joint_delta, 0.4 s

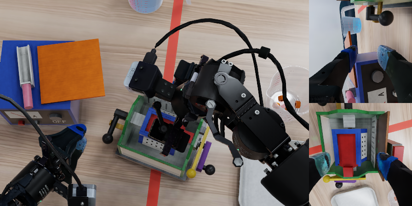R joints 46 23 -60 81 46 27 -71, 310 -8 140, 11 32 -94, 97 -26 3, 63. L joints -3 -47 62 77 45 34 8, 269 135 91, 84 -44 -30, -30 7 -95, 29. Camera 57 -20 913, 33 4 -94, 13 -99 0

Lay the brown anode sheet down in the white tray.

R608410449301535555547459 L524581453451575549571499
